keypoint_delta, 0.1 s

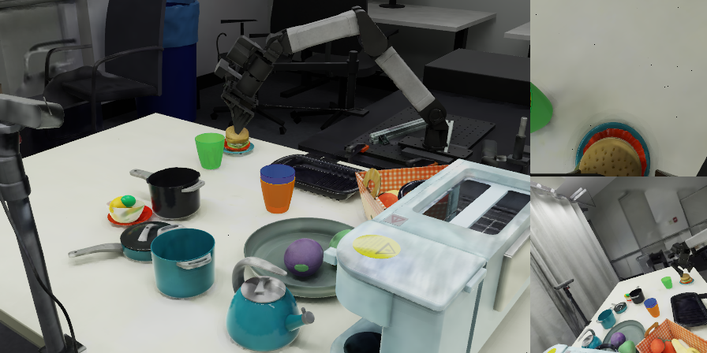R -72 542 1554, -57 82 0, 0 0 100, 73. Camera 614, 0 41 91, 100 0 0

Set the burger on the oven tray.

R493523493500498491497500500
